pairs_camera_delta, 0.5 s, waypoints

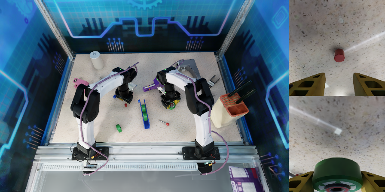R 170 58 1008, 20 72 66, 86 -45 23, 49. L -118 27 1000, -2 55 84, 87 42 -25, 33. Camera 951, -2 -49 -87

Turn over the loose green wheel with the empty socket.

R: position x=-9 y=-8 z=-8 rotation rx=+3.2 ry=-2.9 rz=+1.7 grip=-13 | L: position x=+0 y=+0 z=-1 rotation rx=-0.4 ry=+0.2 rz=+0.6 grip=+4
